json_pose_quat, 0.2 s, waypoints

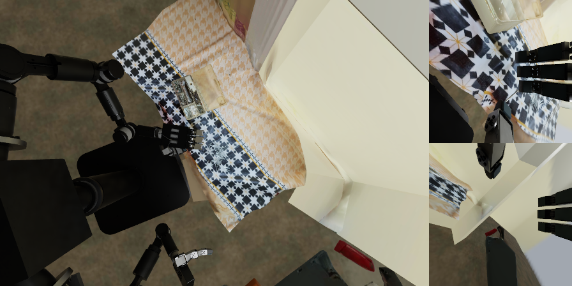R 344 -468 196, 92 0 -39, -1 100 -3, 114, tips -112 -40 144, -161 -174 131, -136 -196 131, -109 -214 123. L 422 41 29, 15 -10 -98, 98 12 13, 38, tips -111 64 132, -109 112 125, -83 129 125, -57 145 124. Camera 519 -35 1200, 2 4 -100, 93 -37 0
{"right": {"position": [0.344, -0.468, 0.196], "rotation": [0.554, -0.012, 0.832, -0.010], "gripper": 0.114, "thumb": [-0.112, -0.040, 0.144], "index": [-0.161, -0.174, 0.131], "middle": [-0.136, -0.196, 0.131], "ring": [-0.109, -0.214, 0.123]}, "left": {"position": [0.422, 0.041, 0.029], "rotation": [0.088, 0.663, 0.744, 0.011], "gripper": 0.038, "thumb": [-0.111, 0.064, 0.132], "index": [-0.109, 0.112, 0.125], "middle": [-0.083, 0.129, 0.125], "ring": [-0.057, 0.145, 0.124]}}

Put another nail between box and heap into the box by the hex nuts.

{"right": {"rotation": [0.554, -0.012, 0.832, -0.011], "index": [-0.161, -0.173, 0.131], "middle": [-0.136, -0.195, 0.131]}, "left": {"position": [0.430, 0.043, 0.037], "rotation": [0.101, 0.672, 0.734, 0.018], "gripper": 0.037, "middle": [-0.083, 0.128, 0.124]}}
